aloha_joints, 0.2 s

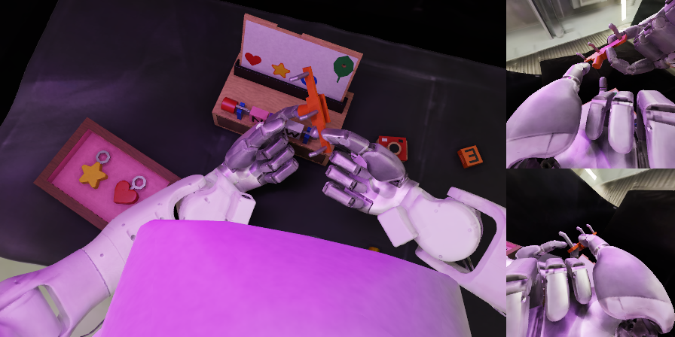R joints 74 -53 -18 102 35 16 3, 405 -23 230, 15 81 57, -16 -55 82, 10, tips -43 -86 194, -41 -102 193, -26 -77 97, -6 -78 92, 12 -86 82. L joints 20 -24 40 78 -10 24 21, 427 21 196, 17 -49 86, 67 -58 -47, 32, tips -48 76 195, -45 118 196, -27 81 94, -5 83 90, 13 89 80. Camera 174 24 794, 27 6 -96, 21 -98 0
[0.349, -0.425, 0.693, 1.369, -0.169, 0.421, 0.364, 0.33, -0.048, 0.076, 0.195, -0.045, 0.118, 0.196, -0.027, 0.081, 0.094, -0.005, 0.083, 0.090, 0.013, 0.089, 0.080, 1.288, -0.933, -0.314, 1.784, 0.619, 0.282, 0.059, 0.10, -0.043, -0.086, 0.194, -0.041, -0.102, 0.193, -0.026, -0.077, 0.097, -0.006, -0.078, 0.092, 0.012, -0.086, 0.082]

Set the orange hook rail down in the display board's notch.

[0.347, -0.423, 0.698, 1.369, -0.172, 0.421, 0.361, 0.35, -0.047, 0.076, 0.195, -0.045, 0.118, 0.195, -0.027, 0.081, 0.094, -0.005, 0.083, 0.090, 0.013, 0.089, 0.080, 1.288, -0.933, -0.314, 1.784, 0.620, 0.282, 0.059, 0.00, -0.043, -0.086, 0.194, -0.041, -0.102, 0.193, -0.026, -0.077, 0.097, -0.006, -0.078, 0.092, 0.012, -0.086, 0.082]
